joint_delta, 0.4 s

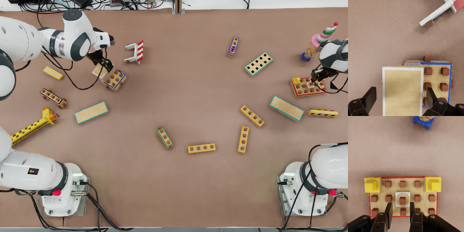R joints -7 8 -11 -143 7 152 -30, 458 -666 79, 2 1 -100, 14 -99 -1, 31. L joints -9 17 -5 -127 5 146 14, 539 396 78, 2 0 -100, -53 -85 -1, 82. Camera -89 23 1038, 35 1 -94, 0 -100 -1

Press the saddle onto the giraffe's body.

R500500500500500500500499 L510451503502483439498497
